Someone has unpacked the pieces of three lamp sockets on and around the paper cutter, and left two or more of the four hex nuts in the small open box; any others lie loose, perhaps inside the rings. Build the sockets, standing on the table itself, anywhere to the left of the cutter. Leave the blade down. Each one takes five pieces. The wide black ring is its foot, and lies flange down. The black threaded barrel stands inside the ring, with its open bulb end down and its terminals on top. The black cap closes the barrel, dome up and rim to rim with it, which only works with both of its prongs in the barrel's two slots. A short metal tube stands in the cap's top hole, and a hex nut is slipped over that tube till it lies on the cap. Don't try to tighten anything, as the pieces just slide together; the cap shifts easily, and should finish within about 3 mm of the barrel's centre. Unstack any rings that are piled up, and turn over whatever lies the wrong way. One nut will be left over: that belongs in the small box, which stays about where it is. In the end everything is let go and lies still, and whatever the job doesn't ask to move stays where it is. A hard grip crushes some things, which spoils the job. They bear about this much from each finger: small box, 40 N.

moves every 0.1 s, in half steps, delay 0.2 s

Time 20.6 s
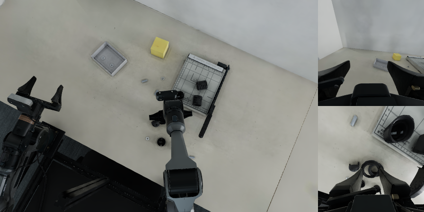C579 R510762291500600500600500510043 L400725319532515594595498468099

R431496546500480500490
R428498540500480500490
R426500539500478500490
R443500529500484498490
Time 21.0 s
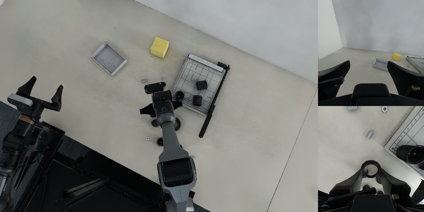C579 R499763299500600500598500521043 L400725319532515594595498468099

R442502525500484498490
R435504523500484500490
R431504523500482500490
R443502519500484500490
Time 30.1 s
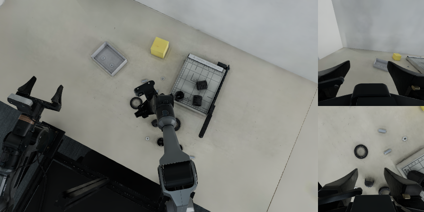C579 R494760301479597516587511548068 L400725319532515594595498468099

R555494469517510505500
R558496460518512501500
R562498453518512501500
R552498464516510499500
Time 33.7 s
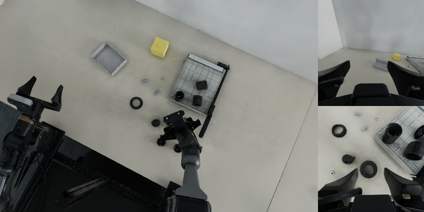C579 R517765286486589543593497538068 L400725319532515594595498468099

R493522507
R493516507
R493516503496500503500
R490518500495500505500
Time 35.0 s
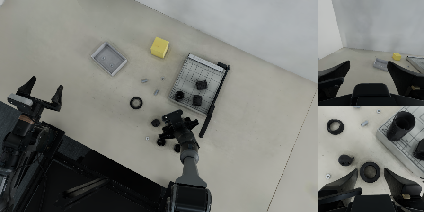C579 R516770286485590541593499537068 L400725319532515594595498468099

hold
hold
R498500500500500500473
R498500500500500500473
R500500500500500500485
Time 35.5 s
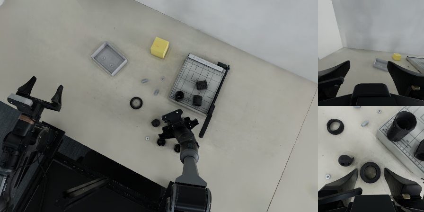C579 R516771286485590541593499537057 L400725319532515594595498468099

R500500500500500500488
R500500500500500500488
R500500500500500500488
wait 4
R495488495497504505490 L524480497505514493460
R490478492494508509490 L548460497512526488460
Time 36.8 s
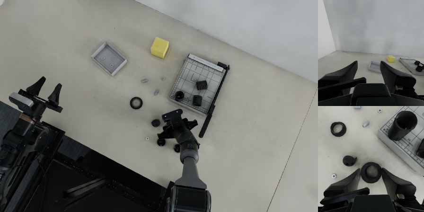C579 R514768285482591538594505534055 L407720318544509590590495457058

R463438507503522524490 L579438477512542479500
R452440507502524532490 L576442469508542478500
R445440509501526536490 L575446465506542478500
R459458508501518526490 L550462476503528483500
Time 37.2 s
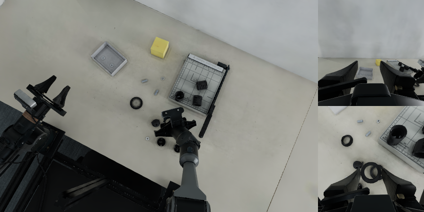C579 R509759286475588541596516523055 L420712315564498577576491436058

R456454506499518529490 L549468468501530485500
R452448505500520533490 L555470459499536486500
R440434505500524541490 L563470447497542484500
R436428504498524545490 L562470441497544484500
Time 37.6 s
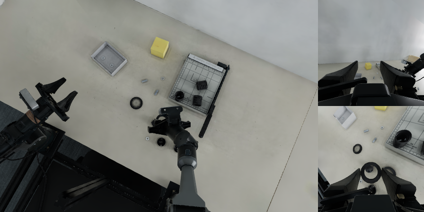C579 R502753288466583543594532512055 L429707309577492563562487423058

R435426502497522545490 L559472434495546487500
R436426498495520546490 L556476430496548489500
R438426496493518546490 L551480425494548491500
R438424494493516546490 L548484422492550491500
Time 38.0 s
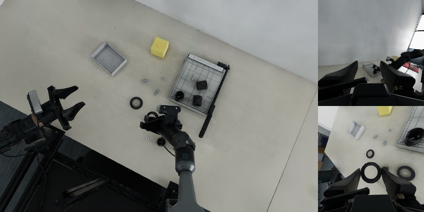C579 R491742288452574547584554499055 L438703299589487543541481411058

R439420491493514546490 L543486418491550494500
R440418487493512546490 L539488417489550496500
R457440490494508534490 L526492444493534497500
R459440488494506532490 L524492457493526497500
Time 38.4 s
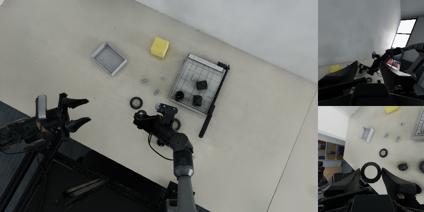C579 R482731287440563548568573489055 L446701286597485519515476404058

R457432486493506536490 L527492460493524497500
R465440486495504529490 L523492469494518499500
R462434485494502532490 L531490480495512497500
R457428480493502536490 L542490488498508498500
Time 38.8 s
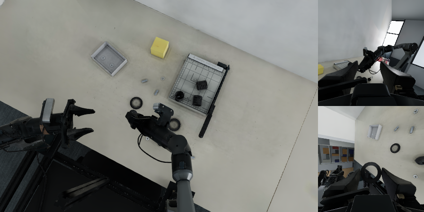C579 R476723286431554548553583483055 L449701279599485505501472404058

R466438482493500530490 L535490493
R467434478494500532490 L520490498
R467434478494498532490 L510494500
R469434477494498532490 L506496501
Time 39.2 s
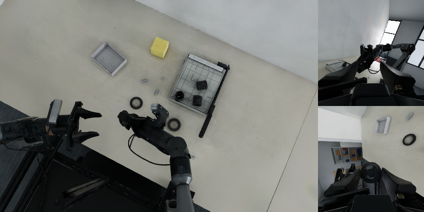C579 R470714284424545547539589478055 L454700277599485502497471404058

R479452484496498521490 L504496501
R482458483497498517490 L504496499
R484462483497498515490 L504496501
R484460483497498517490 L504496501
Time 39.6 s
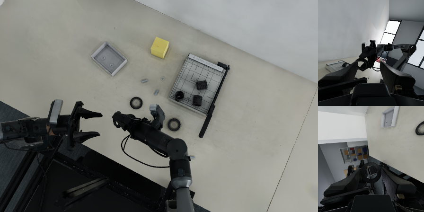C579 R467707282419536545527593474055 L454700277599485502497471404058

R485462485499498515490
R487466486500498512490
R490470488500498512490
R490472488500498510490
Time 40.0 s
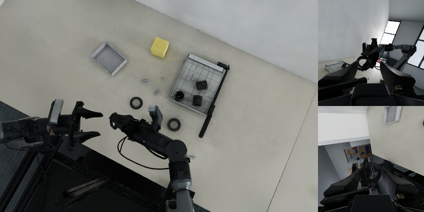C579 R464703280416532544521594472055 L455699277599484502497471404058

R489470486500498510490
R491472485500498510490
R494478489502498508490
R497482493501498506490
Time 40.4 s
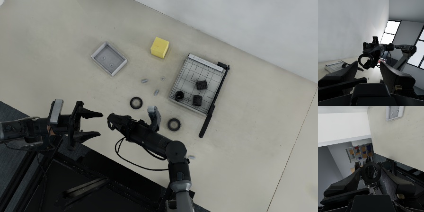C579 R463701279415529544517594471055 L455699277599484502497471404058

R497486493
R497488493
R497488493
R499490494
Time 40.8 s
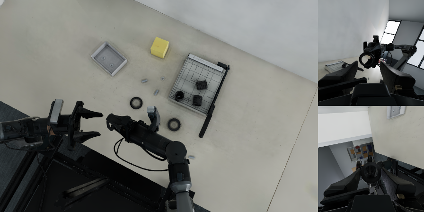C579 R463700279414527543515594470055 L455699277599484502497471404058

R499492496
R500496498
hold
hold
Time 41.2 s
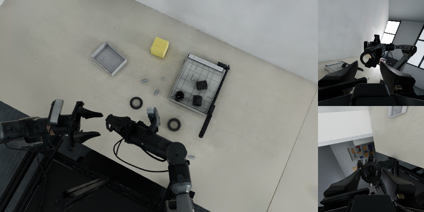C579 R463698278414526543514595471055 L455699277599484502497471404058

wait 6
L506494497499504496500
L511488494501506494500
L518490499503506493500
L521494502504504497500
L520500506
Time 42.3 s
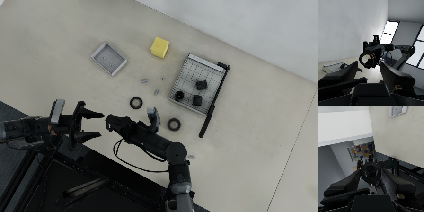C579 R463698278414526543514595471055 L457698276598482499494472404058

L518502507
L516502507
L515502505500498502500
L511500504
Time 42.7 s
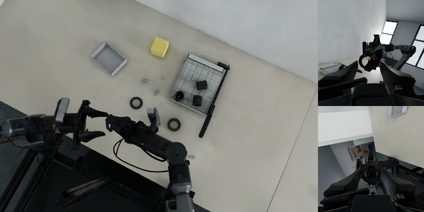C579 R463698278414526543514595471055 L460698277598482498493472404058

L511502504
L511506502
L506506501
hold
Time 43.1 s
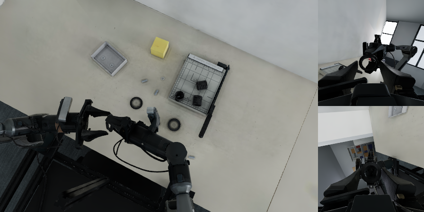C579 R463698278414526543514595471055 L462699277598483498493472404058

hold
hold
L501502504498500502472
L500502502500500502472
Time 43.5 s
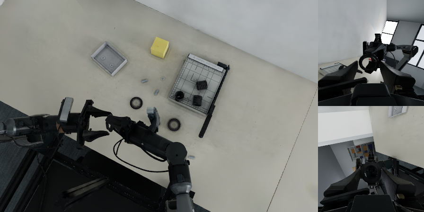C579 R463698278414526543514595471055 L462699277598483498494472404058

L500502500500500502486
L500502500500500502488
L500504502500500502488
L502504502498500502488
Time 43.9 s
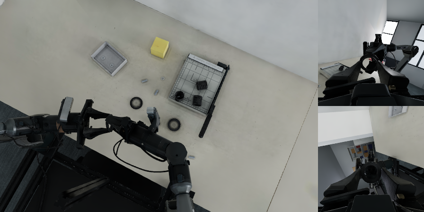C579 R463698278414526543514595471055 L462698278599483499494472404042

L502504500
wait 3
R500500500500500500516
R500500500500500500516
R500500500500500500511
L498496498
L498496498
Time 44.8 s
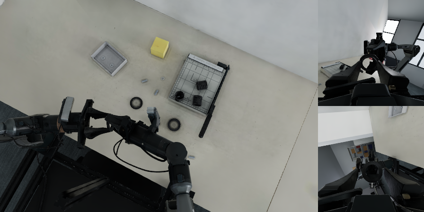C579 R463698278414526543514595471069 L462700278599485499495472404042

L498496498
L498496498
R514502487502496498500 L488506502500500502490
R526504477501492494500 L477520508498498509490
R546518485507496484500 L482536534501488518490
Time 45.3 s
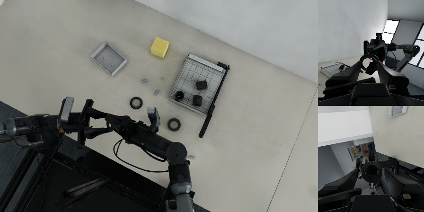C579 R463698278413526543514595472069 L462699278599484499494471404042

R559536499514502475500 L489542557506476523490
R562556517516506466500 L502546573508470529490
R558568528517506462500 L511546579506470531490
R543560524514504469500 L512530565505476524490
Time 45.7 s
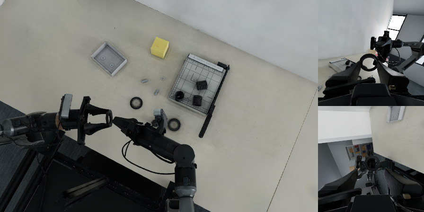C579 R471701277416532545524595478069 L460706285600496508506473404042

R544570526512504465500 L515530566503476524490
R546580528509504462500 L518538572503474528490
R541574525508502466500 L514534564501478524490
R545578524507500464500 L511538567499476527490
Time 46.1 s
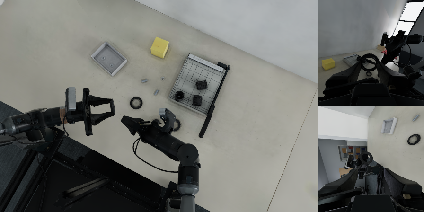C579 R477709280423541548541590487069 L463711295597509520522477405042

R549582521507498462500 L510546571498476531490
R542572518506500466500 L505536560499480525490
R546576516505496464500 L501540561497480527490
R551580513507494460500 L500548565496478531490
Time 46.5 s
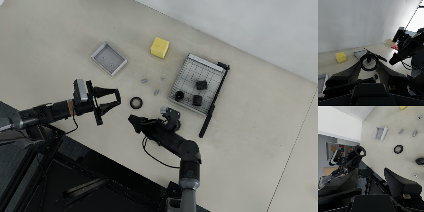C579 R483719283431552550557582493069 L465718306592525531536481409042

R545568510504496469500 L498540553497482527490
R548570507505494464500 L494546552493482530490
R552576508507490460500 L490556555492482534490
R560582505507484454500 L484566556488482541490
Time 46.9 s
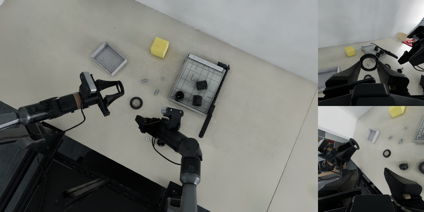C579 R489728285438561550570571500069 L465725314583539539547486413042

R564586504507482452500 L480570555486482543490
R565582500507480452500 L473570550484484544490
R564580496507480452500 L470568544484484544490
R564576494505478454500 L465566539484486544490
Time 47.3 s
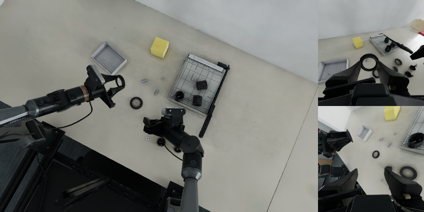C579 R497739286448572547584552513069 L462736323568560543558492419042

R564574492503476455500 L462564536482486542490
R563572490503474455500 L459562530482488542490
R561570486502472455500 L456560527480488543490
R560568484502470457500 L454556517477488541490
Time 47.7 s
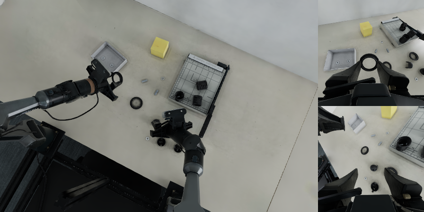C579 R505749285460580544591530527069 L457747329548578540565499424042

R560564484500470457500 L455554511473490540490
R560562482500468459500 L455552500471492538490
R557560481498468460500 L456550494468494537490
R542544484499478472500 L457544486466496535490
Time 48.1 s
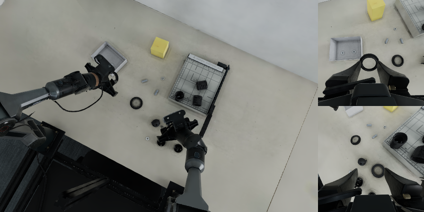C579 R513758283471587540589509545069 L450756332527591531569505427042

R526528489497490484500 L457540480464498533490
R515516493497498493500 L463536475461498530490
R511514494 L466536472461500528490
R511512494 L477536476471500518490
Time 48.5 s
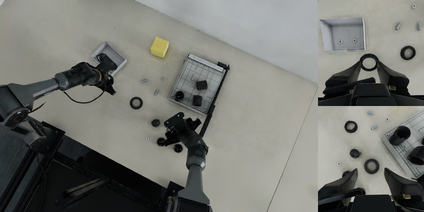C579 R517762282476590538584500554069 L444763330508599514569504428042

R511512494 L484534483483500509490
R509510494 L492530489491500504490
R505506495 L495524493494500503490
R504504497 L495522493
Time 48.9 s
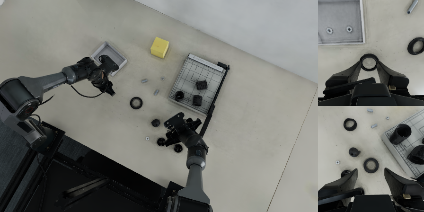C579 R518763282478590537584499554069 L442769328501600502569501428042

L494516491
L494516491
L494516491
L497520493
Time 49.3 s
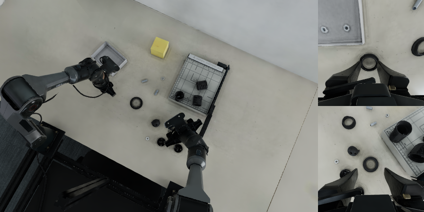C579 R519764281478591536585499553069 L441772328500600502569501427042

L497518493
L495512493
L494506491
L494504491
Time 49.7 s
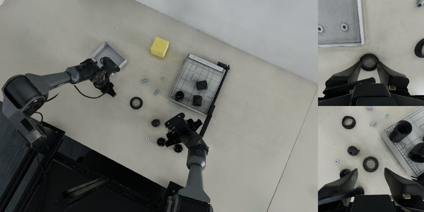C579 R519764281478591536585499553069 L442774328500600502569501427042

L494504491
L494502491
L494502491
L495502493
L495502493
L495502493
L497502494
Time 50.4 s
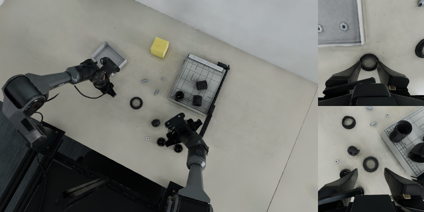C579 R519764281478591536585499553069 L442774327501600502569501428042

L497502496
L498502498
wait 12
R498508511504500499500 L498500498498500500515
R496518521506498497500 L498500498498500500515
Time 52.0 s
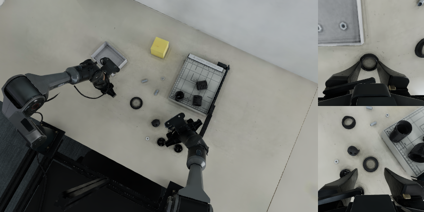C579 R519764281478591536585499553069 L441774327501600502569501428042

R492530522506498497500 L500500500500500500510
R490538520 L505496507
R487538517 L505490505
R487534515500498500500 L503482504502500500500
